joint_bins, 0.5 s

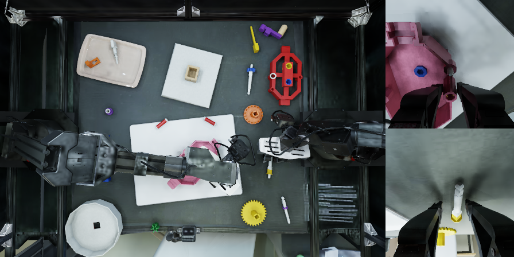R joints -7 -9 66 41 38 58, -71 -278 14, -40 7 -91, -13 -99 -2, 30. L joints -6 50 -42 -9 86 -50, -105 -58 45, -15 11 -98, -73 -68 3, 20. Camera 15 -8 701, 3 -1 -100, 0 -100 1

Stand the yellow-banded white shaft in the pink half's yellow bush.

127 127 130 131 127 125 0 128 126 125 128 132 125 154
